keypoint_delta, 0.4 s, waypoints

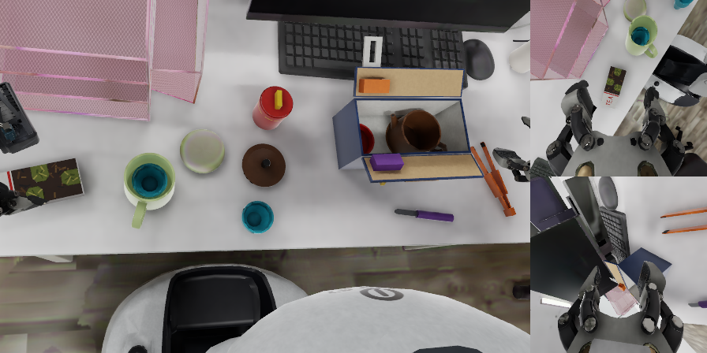R 654 719 268, -22 56 80, -17 79 -59, 68. L -169 659 141, 49 82 31, 54 0 -84, 88. Camera 851, 23 95 22, 97 -24 0

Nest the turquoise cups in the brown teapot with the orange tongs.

R502504487547532490510502497 L500500500503500496498500504
